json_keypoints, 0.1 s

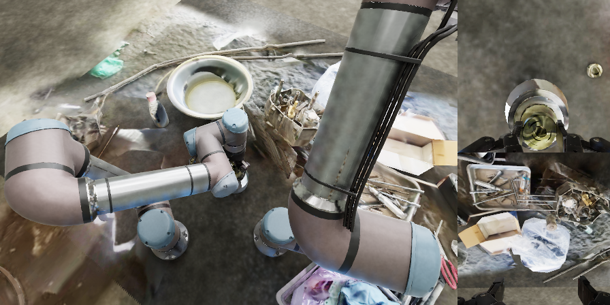R 274 -473 708, 39 -27 -88, 59 81 2, 87. L 247 -64 148, 0 0 -100, 73 68 0, 42. Camera -183 -49 1037, 48 1 -87, -2 -100 -2
{"right": {"points": [227.2, -441.1, 814.0, 242.9, -516.4, 707.5, 305.5, -429.5, 709.1]}, "left": {"points": [247.1, -63.9, 268.0, 269.6, -42.7, 148.0, 224.2, -84.7, 148.0]}}

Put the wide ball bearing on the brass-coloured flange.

{"right": {"points": [227.2, -441.1, 814.0, 242.8, -516.4, 707.5, 305.5, -429.5, 709.2]}, "left": {"points": [247.7, -63.5, 259.6, 267.1, -44.9, 139.6, 227.7, -81.4, 139.6]}}
